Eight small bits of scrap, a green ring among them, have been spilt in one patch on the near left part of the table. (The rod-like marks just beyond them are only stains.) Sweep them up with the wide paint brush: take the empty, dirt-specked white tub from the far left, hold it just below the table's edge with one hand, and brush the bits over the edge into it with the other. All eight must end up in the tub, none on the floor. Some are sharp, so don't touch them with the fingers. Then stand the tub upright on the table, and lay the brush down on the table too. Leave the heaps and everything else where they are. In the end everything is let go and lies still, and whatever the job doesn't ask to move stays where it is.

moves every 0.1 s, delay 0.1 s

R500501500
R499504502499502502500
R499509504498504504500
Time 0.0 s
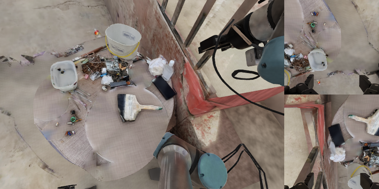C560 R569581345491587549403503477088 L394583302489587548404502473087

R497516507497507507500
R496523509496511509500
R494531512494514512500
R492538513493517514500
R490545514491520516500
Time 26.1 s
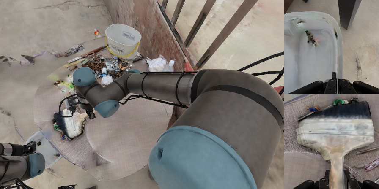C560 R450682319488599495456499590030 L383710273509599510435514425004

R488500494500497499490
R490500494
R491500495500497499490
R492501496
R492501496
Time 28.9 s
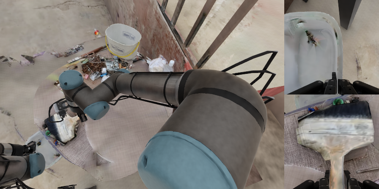C560 R441682315489599494449499586030 L383710273509599510435514425004

R485500491500495499490
R482500489500494499490
R482500490500495499490
R483500488501496499490
R483500486
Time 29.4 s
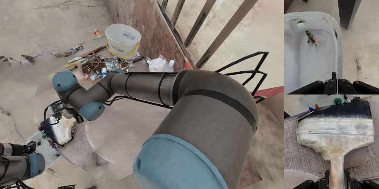C560 R437682313490599494445500584030 L383710273509599510435514425004

R484500484
R484500483
R485500484
R489500488
R493500493
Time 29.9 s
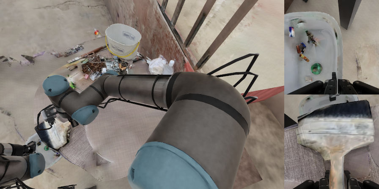C560 R432682308491599494444500583030 L383710273509599510435514425004

R516488499499503501490
R539475505498507503490
R559462508498510505490
R572454511497512507490
R578450512497513507490
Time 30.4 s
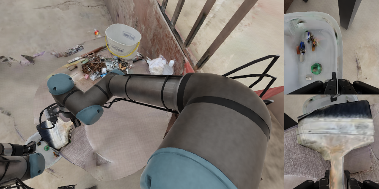C560 R438677308489599494448500585030 L383710273509599510435514425004

R561461509498510506490
R562461509498510506490
R564459509497511506490
R571455510497512506490
R577451511497513507490
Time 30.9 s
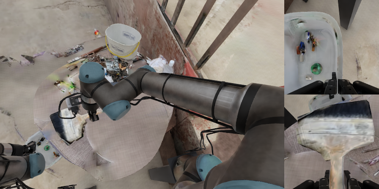C560 R458664311482598493458499591030 L383710273509599510435514425004

R560462508498510505490
R562461509498510506490
R564460509497510506490
R571456510497511507490
R556465508498509505490
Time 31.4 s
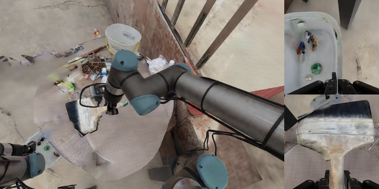C560 R478651315475597492469500595030 L383710273509599510435514425004

R540475505498507504490
R522486502499504502490
R511493501
R505497500
R503499500
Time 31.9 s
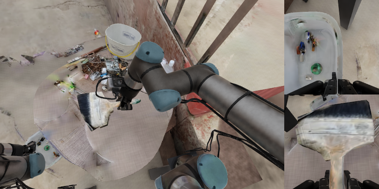C560 R490644316471595492475500597030 L383710273509599510435514425004

hold
hold
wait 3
R499505500 L496500496
R499509500 L492500491
R499514500 L488500487
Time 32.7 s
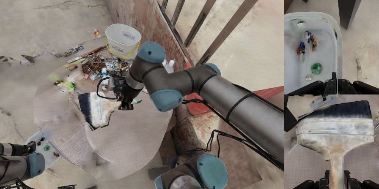C560 R491644316471595492476500597030 L383710273509599510435514425004

R499517500 L486500484
R499517500 L486500484
R500517500 L485500483
R500518500 L485500483
R500518500 L484500482
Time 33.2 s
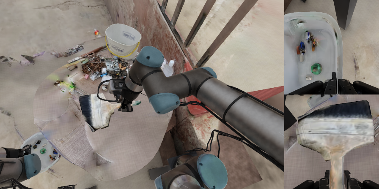C560 R490649316471595492476500597030 L379710268509599510435514425004

R500519500 L484500482
R500518500 L485500483
R500513500 L489494487
R500509500 L493488491
R500505500 L496482495
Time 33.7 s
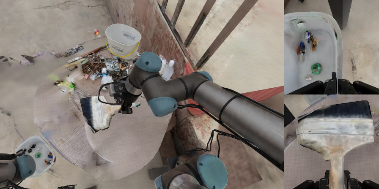C560 R490654316471595492476500597030 L375709263509599510435514425004

R500503500 L498479498
L499477499
L500476500
L500475500
L500477500
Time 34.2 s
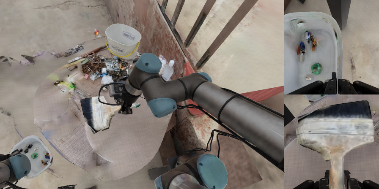C560 R490655316471595492476500597030 L374703262509599510435514425004

L500477500
L500477500
L500476500
L500476500
L500475500
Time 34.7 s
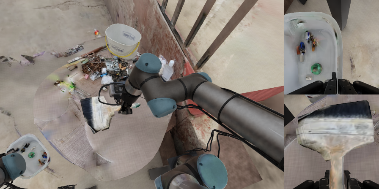C560 R490655316471595492476500597030 L374696262509599510435514425004

L500475500
L500475500
L500477500
L501477500
L501477501
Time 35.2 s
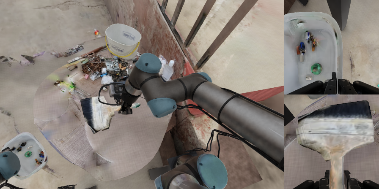C560 R490655316471595492476500597030 L374689262509599510435514425004

L502476502
L503476503
L503476503
L503475503
L503475503
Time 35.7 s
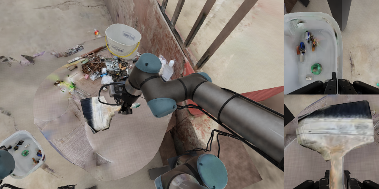C560 R490655316471595492476500597030 L374682263509599510435514425004

L502479503
L505481506
L507483509
L510484511
L512485513
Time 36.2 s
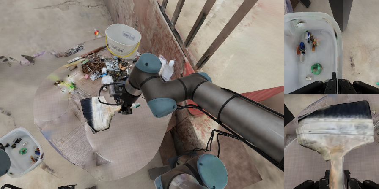C560 R491655316471595492476500597030 L376675264509599510435514425004

L513485514
L513485515
L513485515
L512486514
R500505500 L513491515
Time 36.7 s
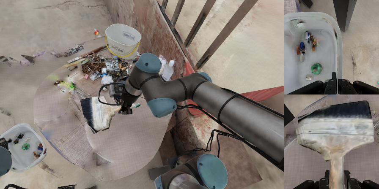C560 R490655316471595492476500597030 L379671268509599510435514425004

R500509500 L513496516
R500514500 L514500517
R500518499 L515503518
R500520499 L515505518
R500521499 L516506518
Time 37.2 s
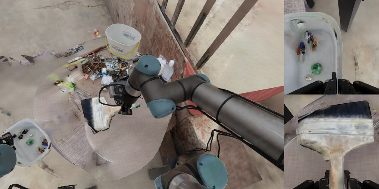C560 R490657316471595493476500597030 L383670273509599511435514425004

R500521499 L516507517
R500521499 L516507518
R500518499 L513506514
R500518499 L513506515
R500518499 L514506515
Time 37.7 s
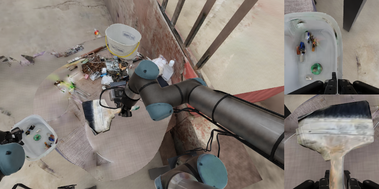C560 R490663316471595493476500597030 L388671279509599511435514425004

R500519499 L515506516
R500520499 L516506517
R500520499 L516506517
R500521499 L516507517
R500521499 L516507517
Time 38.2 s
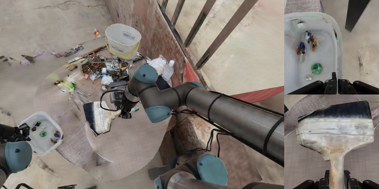C560 R490668316471595493476500597030 L392673284509599511435514425004

R500521499 L516507518
R501518499 L513506515
R501517499 L513506515
R501517499 L513505515
R501517499 L513505515
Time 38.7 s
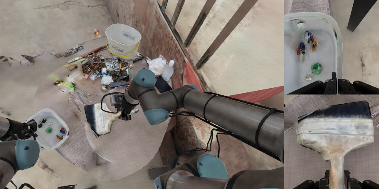C560 R490674316471595493476500597030 L396675288509599510435514425004

R500517499 L513505515
R500516499 L512504514
R500515499 L511504513
R500514499 L510504512
R501513499 L509503511
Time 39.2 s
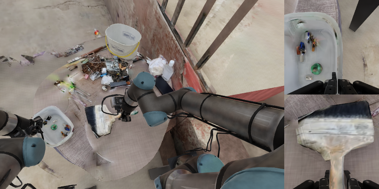C560 R490678316471595493476500597030 L400676292509599510435514425004

R501512499 L508503510
R501511499 L508503509
R500510499 L507503509
R500509499 L506502508
R500508499 L506502507
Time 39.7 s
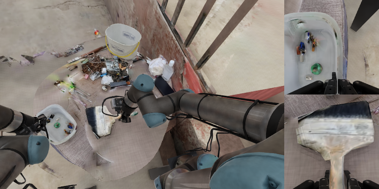C560 R490681316471595493476500597030 L403677295509599510435514425004

R500508499 L505502506
R501507499 L505502506
R501506499 L504502505
R501506499 L504501505
R500505499 L503502504
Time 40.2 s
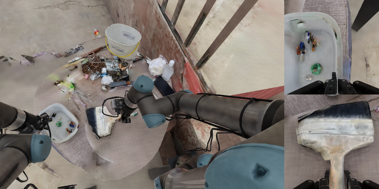C560 R490683316471595493476500597030 L404678297509599510435514425004

R500505499 L502502503
R500505499 L501503502
R500506499 L500503501
R501506499 L500504500
R501506499 L500504500
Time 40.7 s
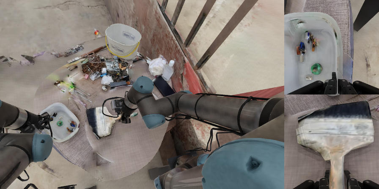C560 R490684316471595493476500597030 L405678298509599510435514425004

R501506499 L500505499
R501505499 L500505499
R500505499 L500505499
R500505499 L500505500
R500504499 L500504500
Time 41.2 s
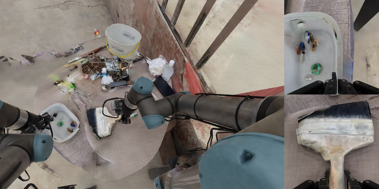C560 R490686316471595493476500597030 L405679298509599511435514425004

R500503499 L500503500
R501503499
R501502499
R501502499
hold
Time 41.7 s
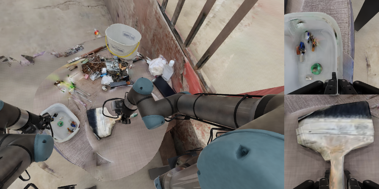C560 R490686316471595493476500597030 L405680298509599511435514425004

hold
hold
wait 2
R500499500500500500529 L500499500500500500535
R499499500500500500529 L500499500500500500535
R499499500500500500529 L500499500500500500535
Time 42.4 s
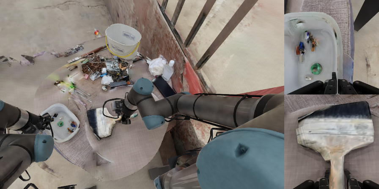C560 R491687316471595492476500597030 L404680298509599510435514425004

R499499500500500500529 L500499500500500500535
R499499500500500500526 L500499500500500500524
R500499500500500500509 L500499501500500500509
hold
hold
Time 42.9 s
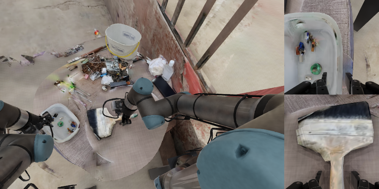C560 R490686316471595492476501597059 L404680298509599510435514425039

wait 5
R506481502 L498480497
R512461503 L497459495
R518442505 L495440493
R521429506 L493427492
R524423506 L492420490
R525420506 L492416490
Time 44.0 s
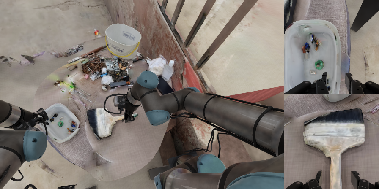C560 R494675317471595492476501597059 L404668297509599510435513425039

R519438504 L494435491
R513457502 L496455493
R507475501 L497474495
R504488500 L498487497
R502494500 L499493499
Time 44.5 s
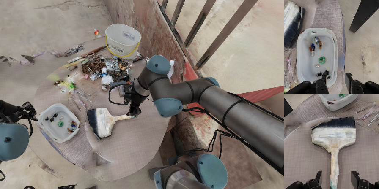C560 R499658318471595492476501597059 L402650295509599510435513425039

R501498500 L499497500
hold
hold
R499502500 L500502500
R499502500 L501502500
R499502500 L501502500
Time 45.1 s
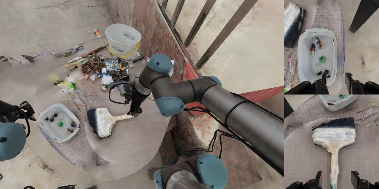C560 R500656318471595492476500597059 L402648294509599510435514425039

R499502500 L501503500
L501502500
hold
hold
hold
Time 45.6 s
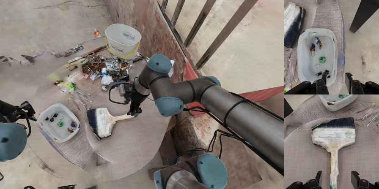C560 R499657319471595492476500597059 L402649295509599510435514425039

hold
hold
hold
hold
hold
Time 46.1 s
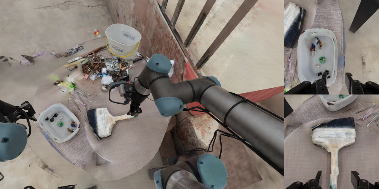C560 R499657319471595492476501597059 L402649295509599510435514425039

hold
hold
hold
hold
hold
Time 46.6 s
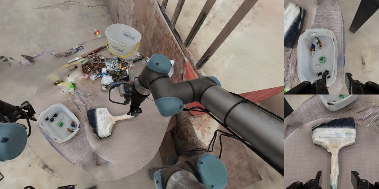C560 R500657318471595492476501597059 L402649294509599510435513425039

done
